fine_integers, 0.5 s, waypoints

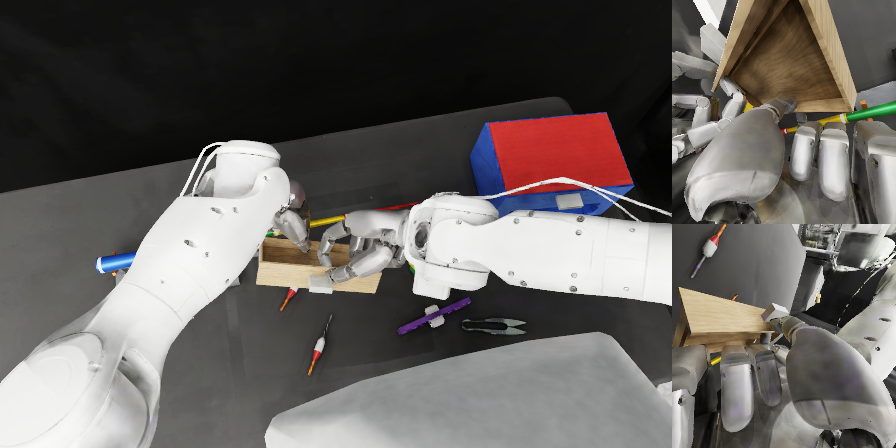R 415 23 170, -31 74 -59, -86 6 51, 5, tips -35 -88 192, -34 -98 190, -19 -77 100, 0 -79 94, 19 -84 81. L 486 43 106, -53 -12 -84, 84 4 -54, 4, tips -37 91 189, -36 101 190, -17 76 101, 2 78 95, 22 81 85. Camera 191 52 875, 38 -8 -92, -20 -98 0
41519,2253,16976,-15573,21127,12871,482,-3539,-8815,19151,-3407,-9798,19025,-1892,-7666,9976,-19,-7897,9381,1933,-8413,8120,48640,4330,10555,-18689,-20081,6738,376,-3696,9111,18944,-3615,10077,18961,-1651,7606,10120,187,7798,9463,2155,8088,8491

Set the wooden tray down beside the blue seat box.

41476,2227,16884,-15561,21153,12865,0,-3473,-8950,19059,-3371,-9687,18957,-1892,-7667,9976,-15,-7892,9388,1933,-8414,8119,48628,4274,10577,-18705,-20084,6768,2879,-4278,8123,19530,-3979,11149,19525,-1651,7606,10120,186,7800,9460,2152,8092,8487
